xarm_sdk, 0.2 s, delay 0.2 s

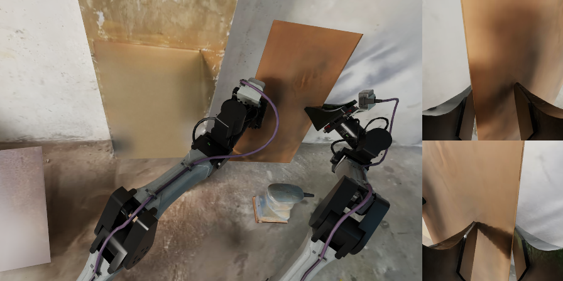R 488 -463 318, 84 50 20, 52 -84 -12, 43. L 502 -277 319, 76 -63 14, -64 -76 8, 46. Camera 3 0 784, 60 -20 -78, -13 -98 15
right.set_servo_cartesian([487.9, -462.9, 317.7, -30.6, -76.6, -118.3])
right.set_gripper_position(417)
left.set_servo_cartesian([502.2, -276.5, 319.3, 29.4, -80.7, 110.7])
left.set_gripper_position(446)

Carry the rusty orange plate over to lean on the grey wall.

right.set_servo_cartesian([517.6, -447.5, 291.9, -54.9, -73.1, -92.3])
right.set_gripper_position(0)
left.set_servo_cartesian([499.0, -292.6, 337.1, 23.8, -76.4, 116.1])
left.set_gripper_position(0)
